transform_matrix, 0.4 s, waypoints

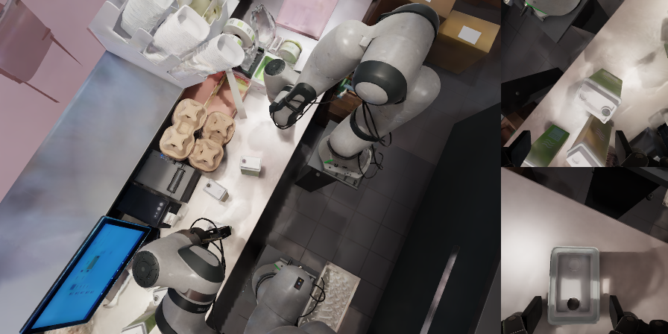R 264 -331 30, -23 3 -97, -40 91 12, 74. L 269 213 303, -15 -25 -96, 72 63 -28, 89. Camera 185 125 1210, 8 -16 -98, -88 -47 0
right matrix: -0.890 -0.395 -0.226 0.264 -0.411 0.911 0.025 -0.331 0.196 0.115 -0.974 0.030; gripper: 0.074
left matrix: -0.676 0.722 -0.146 0.269 0.731 0.635 -0.249 0.213 -0.088 -0.275 -0.957 0.303; gripper: 0.089

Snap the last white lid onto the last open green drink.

right matrix: -0.895 -0.385 -0.228 0.268 -0.401 0.916 0.027 -0.331 0.198 0.116 -0.973 0.030; gripper: 0.034
left matrix: -0.676 0.722 -0.146 0.270 0.731 0.635 -0.249 0.212 -0.088 -0.275 -0.957 0.303
